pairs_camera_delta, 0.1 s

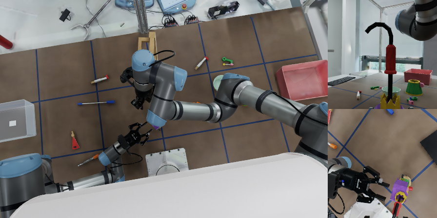R -92 -25 941, -7 46 89, 63 -67 39, 48. L -89 102 1153, 80 -59 10, 60 79 -16, 48. Camera 1347, -1 -18 -98

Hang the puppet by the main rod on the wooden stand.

R: position x=+0 y=+0 z=+0 grip=+1 | L: position x=-2 y=+2 z=-1 rotation rx=+0.1 ry=+0.0 rz=+0.0 grip=-1
